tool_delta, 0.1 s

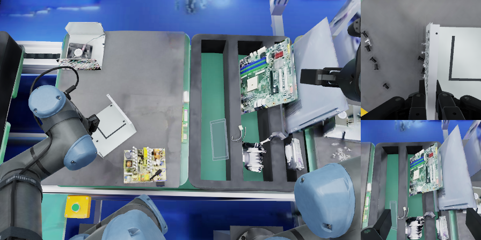R 301 548 280, 2 87 48, 100 0 -4, 88. L -297 920 253, 0 100 0, 75 0 67, 12. Camera 992, 0 95 32, 100 0 0

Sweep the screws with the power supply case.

R500500500500500500501 L500483500500500500499
